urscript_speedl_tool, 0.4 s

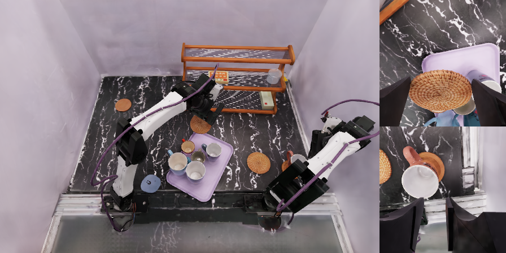R 473 778 337, 7 92 39, 98 1 -19, 27. L 46 772 523, 37 86 36, 76 -6 -65, 89. Camera 942, -2 85 52, 100 3 0

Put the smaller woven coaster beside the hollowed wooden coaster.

speedl(in_tool([0.000, 0.000, 0.000, 0.00, 0.00, 0.00]), a=5) # right
rq_move(177) # right
speedl(in_tool([0.048, 0.088, 0.068, -0.08, 0.11, 0.15]), a=5) # left
rq_move(18) # left
